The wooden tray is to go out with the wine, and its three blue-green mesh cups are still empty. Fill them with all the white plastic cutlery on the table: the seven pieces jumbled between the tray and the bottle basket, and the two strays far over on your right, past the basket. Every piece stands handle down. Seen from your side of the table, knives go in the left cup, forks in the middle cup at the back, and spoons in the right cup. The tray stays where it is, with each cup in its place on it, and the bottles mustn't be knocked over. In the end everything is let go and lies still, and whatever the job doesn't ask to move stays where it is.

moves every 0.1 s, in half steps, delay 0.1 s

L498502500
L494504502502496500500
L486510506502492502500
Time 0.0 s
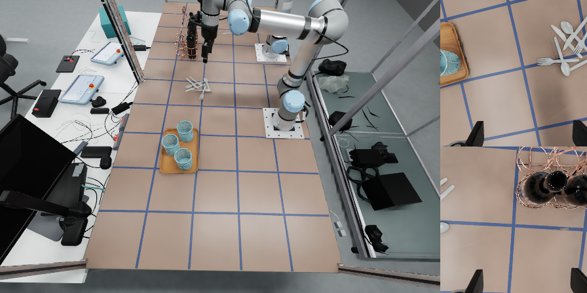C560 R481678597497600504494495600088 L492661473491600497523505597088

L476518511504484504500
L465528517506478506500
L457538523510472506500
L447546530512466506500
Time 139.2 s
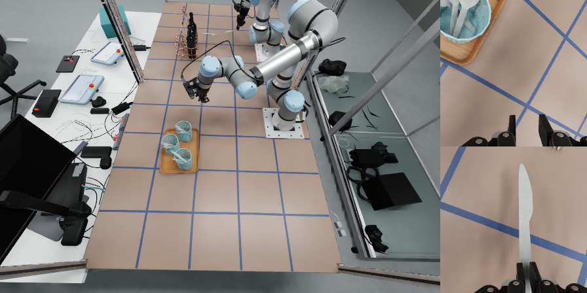C560 R553742696473595488465502594010 L480699441478593531450462578027

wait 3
R496500500
R484498495500498498490
R465496483500494498490
R443492468500488498490
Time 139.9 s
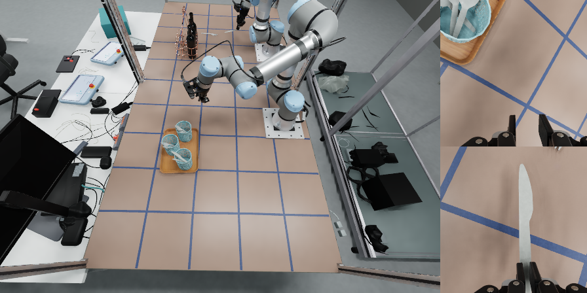C560 R552742695473596488465502594010 L480699441478593531450462578027

R418486451502482498490
R396482430502478498490
R375478408502474498490
R358474383502470498490
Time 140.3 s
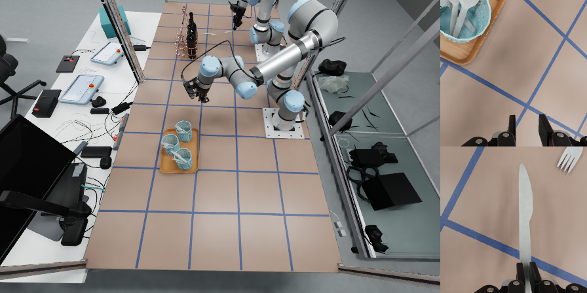C560 R542741689475596486458502591010 L480699441478593531450462578027

R345472355502466498490
R336468325502462498490
R335464296502458498490
R374472334502468500490
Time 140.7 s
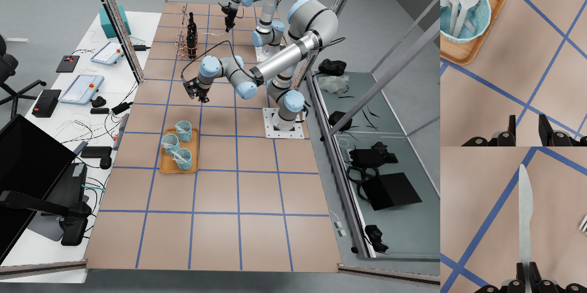C560 R523737671478596483446502584010 L480699441478593531450462578027

R379468310502466500490
R387466284502464500490
R389460242502460502490
R415468287500468502490
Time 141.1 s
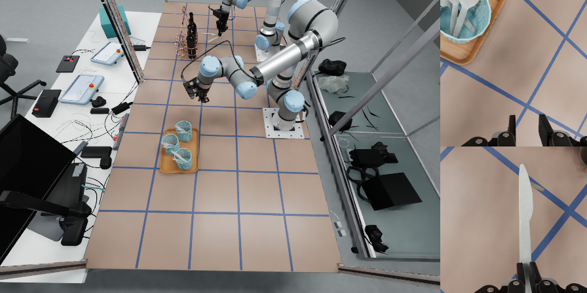C560 R508734647481596481434501575010 L480699441478593531450462578027

R428464258500466502490
R443462236500464502490
R461470285500472502490
R474464255498468504490
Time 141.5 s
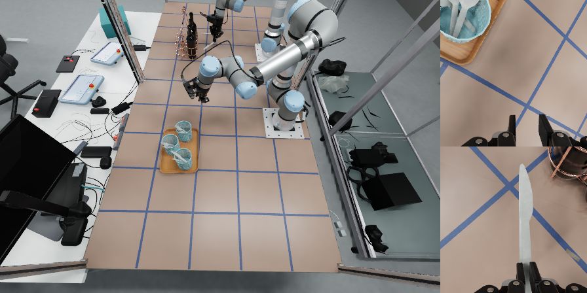C560 R499729618483596478424501565010 L480699441478593531450462578027

R493462230498466504490
R501468282498472504490
R520464255498470504490
R539462241496468502490
